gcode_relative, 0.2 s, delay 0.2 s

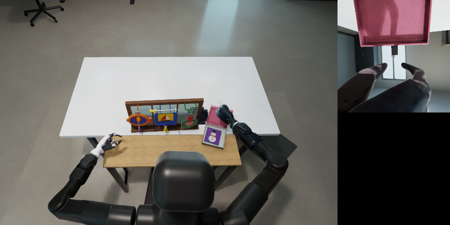R 631 -284 204, 90 -23 -37, 26 97 4, 26, tips 1 90 168, 1 138 181, -12 97 120, -32 101 120, -51 103 118. L 424 324 154, 14 -99 -1, 98 14 -12, 26, tips -13 110 155, -14 160 161, 5 116 106, 20 117 104, 41 119 104. Camera -81 41 1200, 56 1 -83, 3 -100 1

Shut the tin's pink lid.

T1 G91 G1 X6.1 Y-2.0 Z-1.6 A-0.8 B-0.2 C-0.2 S32.2
T2 G91 G1 X0.0 Y0.0 Z0.0 A0.0 B0.0 C0.0 S31.2
